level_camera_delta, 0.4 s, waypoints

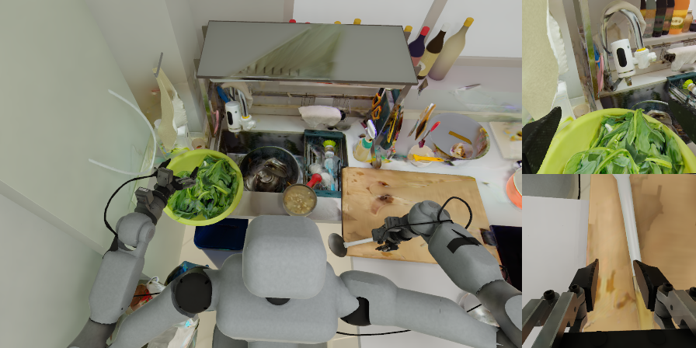R 430 1135 355, -14 99 7, -2 -7 100, 39. L -275 902 574, 29 28 92, 95 1 -31, 100. Camera 1216, -1 86 50, 100 1 0

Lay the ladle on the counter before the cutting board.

R468506529493480491501
